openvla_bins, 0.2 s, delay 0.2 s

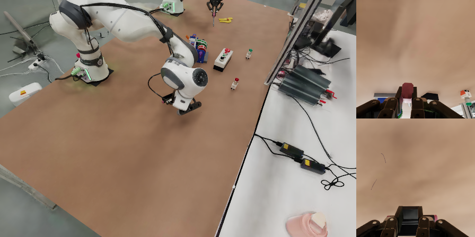R -29 -90 1040, -32 18 93, -83 41 -37, 28. L 287 -835 1562, -7 98 16, 100 8 -3, 17. Camera 863, 6 -60 -80

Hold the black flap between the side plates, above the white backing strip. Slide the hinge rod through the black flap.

128 128 128 128 128 128 0 126 130 114 129 129 126 1
